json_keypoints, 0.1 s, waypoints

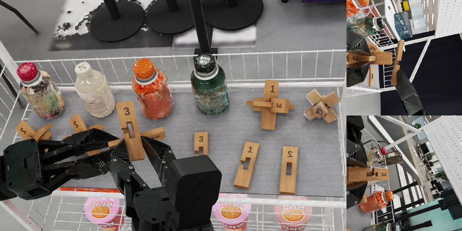R 483 10 190, 84 52 -19, 42 -82 -39, 24. L 510 62 143, 37 -93 -6, -92 -35 -18, 8. Camera 151 -202 733, 56 24 -79, 14 -97 -19
{"right": {"points": [382.5, -52.4, 213.1, 473.5, 27.7, 198.9, 492.0, -8.5, 181.9]}, "left": {"points": [465.5, 172.9, 149.7, 496.9, 56.6, 140.1, 522.4, 66.4, 145.0]}}

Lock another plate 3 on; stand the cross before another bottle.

{"right": {"points": [382.3, -52.1, 211.9, 478.4, 18.0, 193.2, 486.8, 1.5, 185.5]}, "left": {"points": [466.2, 173.5, 149.8, 501.2, 58.6, 141.0, 519.6, 65.7, 144.6]}}
